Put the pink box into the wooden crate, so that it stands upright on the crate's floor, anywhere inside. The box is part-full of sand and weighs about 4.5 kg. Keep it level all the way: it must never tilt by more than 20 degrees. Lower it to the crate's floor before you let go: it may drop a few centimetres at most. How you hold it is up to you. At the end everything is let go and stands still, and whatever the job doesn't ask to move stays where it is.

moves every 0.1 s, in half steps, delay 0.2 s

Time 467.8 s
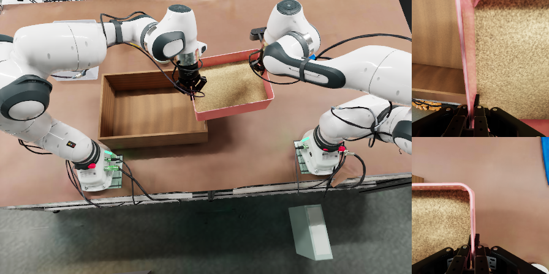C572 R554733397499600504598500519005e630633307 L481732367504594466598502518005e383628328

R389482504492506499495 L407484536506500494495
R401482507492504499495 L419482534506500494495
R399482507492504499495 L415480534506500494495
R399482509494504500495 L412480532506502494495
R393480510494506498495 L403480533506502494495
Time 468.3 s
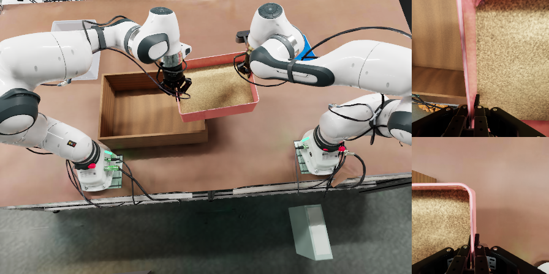C572 R541734394498600503599501517005e625630314 L466733367503594465599503516006e378627319

R409478518496504498495 L421478535506500494495
R404478521496504498495 L415478534506500494495
R402478523496504498495 L412478532506500494495
R394480523496506498495 L402480531506502494495
R410480524496506498495 L418480530506502494495
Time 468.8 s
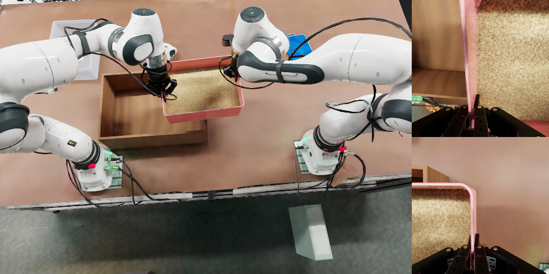C572 R526734390498600502599502514005e620629324 L451734366502594465599502513005e372627309

R406480523496504498495 L412478528506502496495
R402480523496506498495 L406478525506502496495
R394480523496506498495 L396478527506504496495
R410480526496506498495 L412476528506504496495
R404480525494506500495 L406474527508504499495
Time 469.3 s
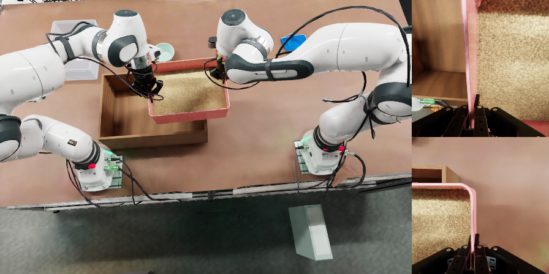C572 R512735388499600502599501511005e614629335 L437735366503593464599501512005e368628300

R400480525496506500495 L400474529508506499495
R390478522496508498495 L388474530510508501495
R408478520496506498495 L404474531510508501495
R403478517494506500495 L398476529508508501495
R399480517494506500495 L394478529508508501495
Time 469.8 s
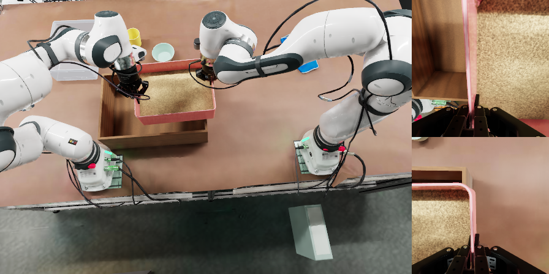C572 R500735388499600503600501510005e608630347 L424734365504593464599500511005e364630293

R389480516494508498495 L384478530510510501495
R409480518494506498495 L404478531510508501495
R410494520494506498495 L406488529510506503495
R418506520496504498495 L416498528510506503495
R424510521496506498495 L420504530510506503495
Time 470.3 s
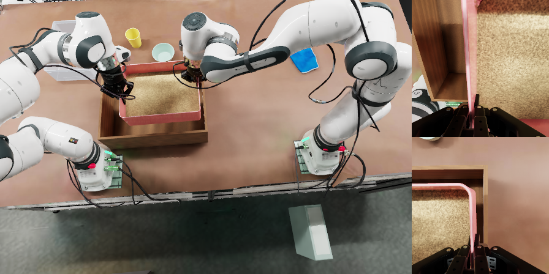C572 R485735386499600502600501508005e600636359 L410735364504593464600500509005e362633286

R428512519496506498495 L423504533510508503495
R436508522496506498495 L431502533510508503495
R452500525 L447494536510508503495
R464500526 L461496537512508501495
R474500526 L469496538512508501495
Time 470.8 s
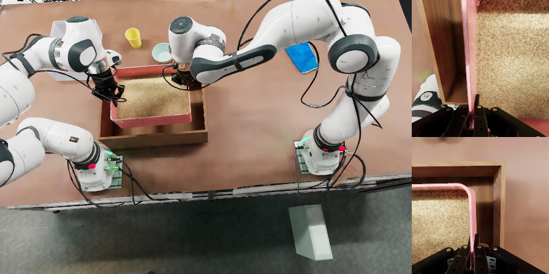C572 R477740385499600500600501508005e594641365 L402739363504593463600500510005e361634284

R480502525 L475498538512508501495
R480506523 L475500538512508503495
R482508521 L475502536510508503495
R482512521 L477504534510508503495
R482510521 L477500534508508503495
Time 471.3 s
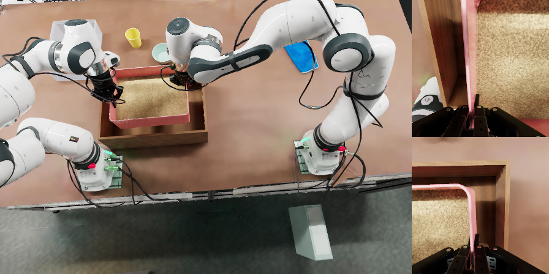C572 R476742386499600500600501507005e592642367 L401742364504593464600500509005e361635283

R484506521 L479496535508508503495
R486500521 L481490535508508503495
R488496521 L481488537508508503495
R488496521 L483486537508508503495
R488496521 L483486537508508503495
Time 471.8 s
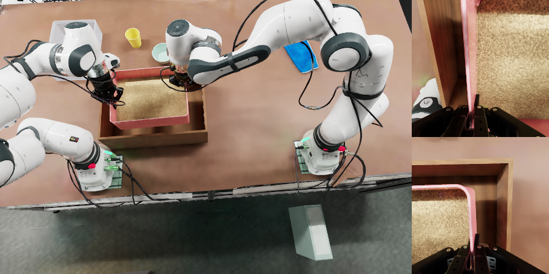C572 R476743385499600499600501507005e591643368 L400744364504593464600500510005e361635283

R489496519 L483486535508508503495
R491496513 L486486527504508502495
R496498506 L491488517502506502495
L497492508
R506504494 L502496502
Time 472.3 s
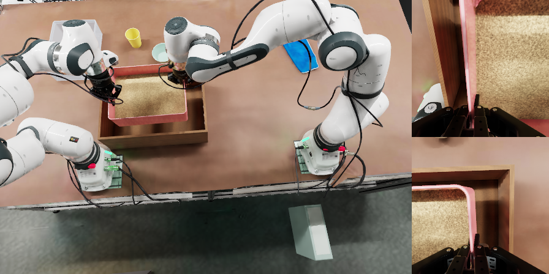C572 R474742389498600500600502505005e590645369 L398742368502595469600500507005e360634284

R509504493 L504498498
R509504493 L506498498
R506504494 L504496498
R506504496 L504496498
R504504498 L502496498
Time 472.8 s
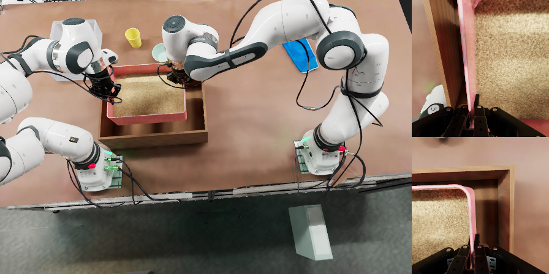C572 R474742388500600500600500505005e589645370 L398742368502595468600500505005e360634285

R502502498 L502496498
hold
hold
R502504500
R502504502
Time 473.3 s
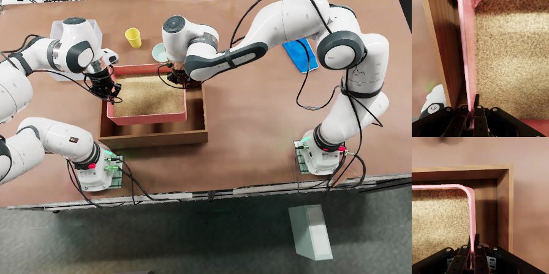C572 R474743388500600499600500505005e589645370 L398742368501594467600500505005e360634285

hold
hold
hold
hold
hold
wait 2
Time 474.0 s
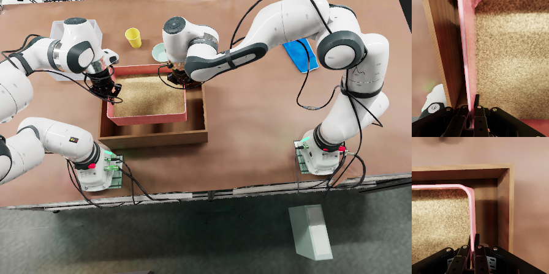C572 R474743388500600499600500505005e589645370 L398742368501594467600501505005e360634286

R502498502
R500508502 L502508502
R498516500 L504520502
R496530500 L504532502
R494540500502500502495 L506546504
R492546497 L506554504
R488550495 L504560500
R486550493 L504562498
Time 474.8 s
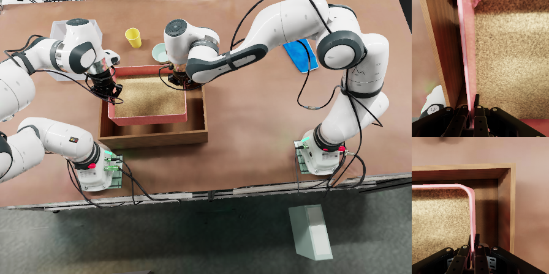C572 R475748389499600500600501506005e589646371 L398746369500594467600502505005e361632289

R487550491 L502562496
R487548491 L502560494502496496495
R487546489 L503560492502496494495
R487544487 L503560490502498494495
R487544485 L503560488502498494495
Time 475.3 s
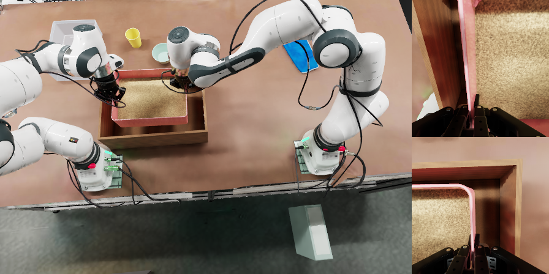C572 R475756389498600500600502506005e588648373 L398753370499594467600503505005e363630295

R487544483 L503560486502498494495
R487544483 L503560486502496494495
R487544483 L503560484502496494495
R487542481 L503560484502496494495
R487542481 L503558482502496494495
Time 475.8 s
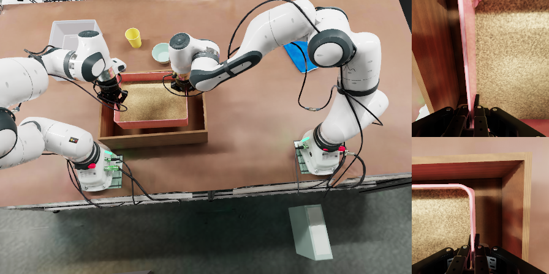C572 R475764390498600500600502506005e586651375 L398762371499594467600503505005e365628302

R487542479 L503558482502496494495
R487542479 L501558480502496494495
R485542479 L501558480502496494495
R486542477 L502558478502496494495
R486542477 L500556478502496494495
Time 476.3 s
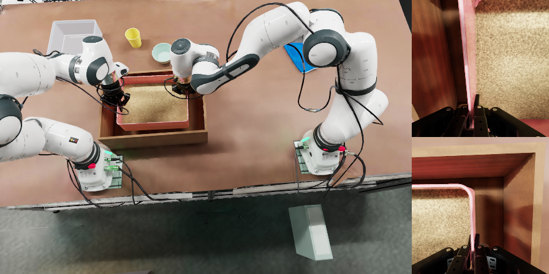C572 R475771390499600500600501505005e584654377 L398769371499594467600502505005e367627310

R486540475 L500556476502496496495
R484540475 L498554474502496496495
R484536475 L498552474502496496495
R484534475 L498548472502496496495
R482522475 L498538472502496494495
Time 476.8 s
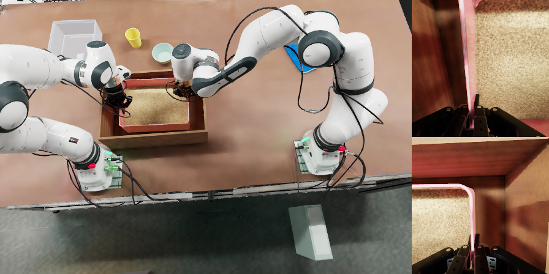C572 R475778391499600500600501505005e582656378 L398776372499594466600502505005e370626318

R482520473 L496532472502496496495
R482516475 L496530472502496496495
R482514475 L494526472504496496495
R486518475 L494524472504496496495
R492522477500500498495 L494524470502496496495
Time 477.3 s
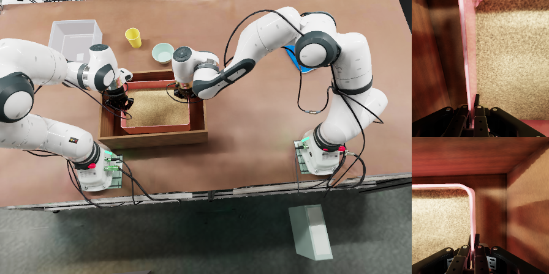C572 R475781391499600500600501505005e581658379 L399780372500594466600502505005e371626322

R494524477 L492524469
R494524477 L492522469
R494524475 L492520469
R494522475 L492520469
R494522475 L492518469
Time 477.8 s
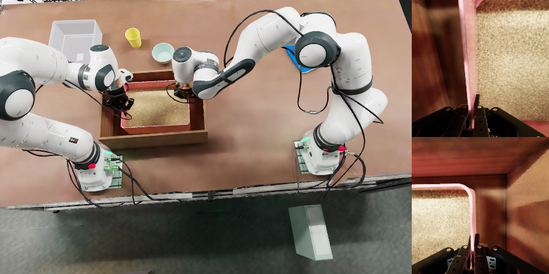C572 R475781391499600500600501505005e581658378 L399780372500594466600502505005e371626323

R494522475 L492518469
R494522475 L492518469
R492518475 L490516467
R492518475 L490514467
R492518475 L490514467
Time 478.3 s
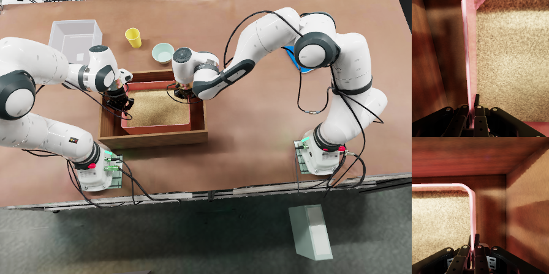C572 R476782391499600501600501505005e580658378 L399781372501594466600501505005e372626323

R492518475 L490514467
R492518475 L490514467
R492518475 L490514467
R492518475 L490514467
R492518475498500500523 L490514467502498500523
R492518475498500500523 L490514467502498500523
R492518475498500500523 L488514467502498500523
R502524476496498498513 L482518465500498500512
R513536481496498496500 L475520462
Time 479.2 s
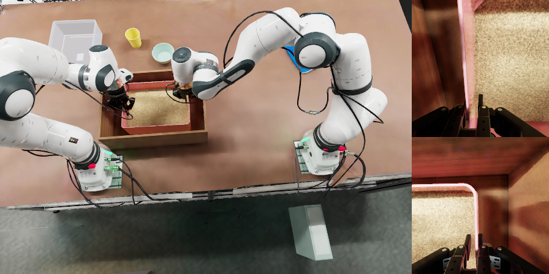C572 R473779390497600502600502505027e580658378 L401780372502594467600500506028e372626323

R513536489494500496500 L472522466
R513534493494500496500 L476518472
R510528499 L485510483
R506518500 L492504493
R500506502
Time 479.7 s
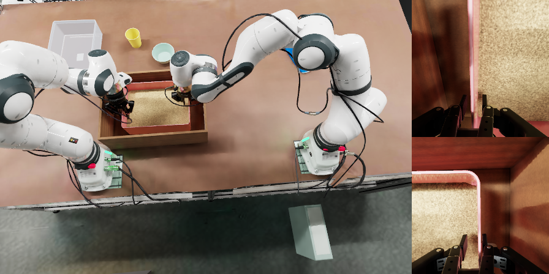C572 R475784387500600500600500505028e579658377 L398783367502594467600501507028e371626321

R496496502 L502498506
R496466502 L502472504
R496442502 L502448504
R498398500 L500406502
R504362498 L500370502
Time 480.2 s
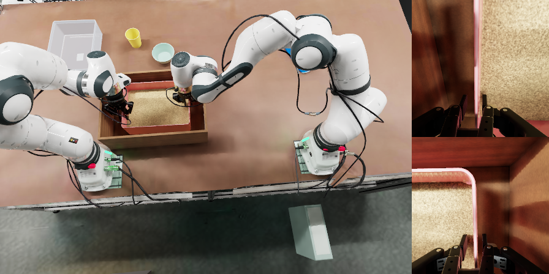C572 R474782388499600500600501505028e580657377 L398780367502594467600500507028e369627314

R512340497 L498350506
R512332497 L491344507
R511374493 L483388509503498508500
R513422491 L475434508503498510500
R517468491 L471472510501498512500
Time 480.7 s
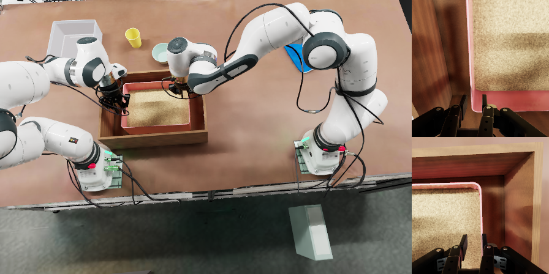C572 R473759389498600502600502504028e584651373 L401757367507594467600495505028e363629297

R517492491494498496500 L471492508497498514500
R517500491494498496500 L472500506495498514500
R513498493 L472502506495498514500
R509496493 L477500506495498512500
R504496494 L487500507497498508500
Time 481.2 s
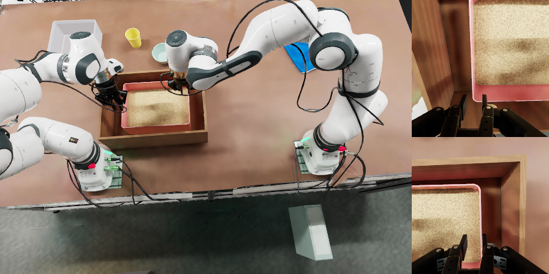C572 R474757388500600500600500505028e586648371 L399755367504595468600497506028e361632290

R502496496 L497498508
L501498508
L504500506
L504500502
hold
